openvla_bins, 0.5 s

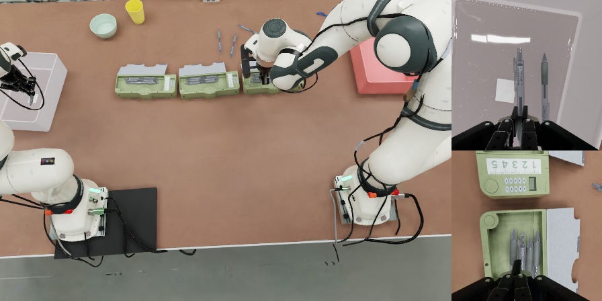R 152 -308 1231, 0 17 99, -7 -98 16, 0. L -793 -235 1193, 0 35 94, 100 -9 3, 10. Camera 1105, 0 -35 -94

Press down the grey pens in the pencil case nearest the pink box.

127 132 134 148 125 125 0 153 102 86 129 146 173 0
